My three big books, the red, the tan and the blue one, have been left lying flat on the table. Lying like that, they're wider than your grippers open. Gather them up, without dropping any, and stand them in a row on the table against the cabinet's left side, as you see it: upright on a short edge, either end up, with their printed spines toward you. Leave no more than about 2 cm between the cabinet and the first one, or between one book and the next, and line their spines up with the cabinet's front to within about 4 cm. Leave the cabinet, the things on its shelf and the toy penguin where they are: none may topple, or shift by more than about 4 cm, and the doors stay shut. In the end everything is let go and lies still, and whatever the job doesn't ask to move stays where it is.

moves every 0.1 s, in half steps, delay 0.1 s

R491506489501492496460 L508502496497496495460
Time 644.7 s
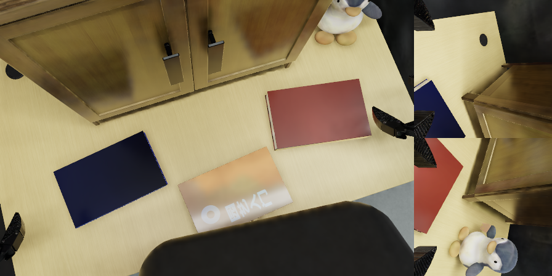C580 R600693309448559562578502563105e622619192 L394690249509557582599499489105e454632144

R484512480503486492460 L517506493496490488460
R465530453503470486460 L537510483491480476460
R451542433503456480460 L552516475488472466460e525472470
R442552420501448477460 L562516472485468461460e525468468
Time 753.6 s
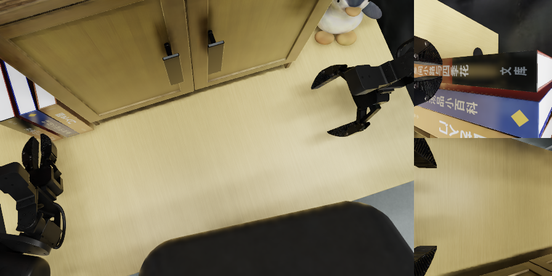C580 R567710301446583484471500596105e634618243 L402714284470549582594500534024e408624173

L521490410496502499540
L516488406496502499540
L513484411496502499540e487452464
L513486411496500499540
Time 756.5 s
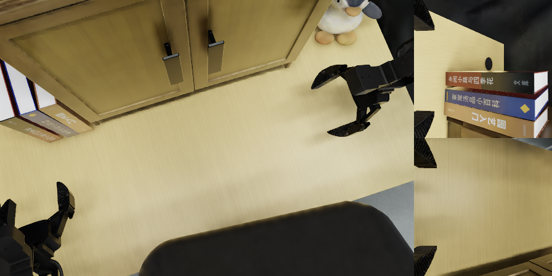C580 R567710301446583484471500596105e634618243 L406708259471550582594500534106e403610163

done
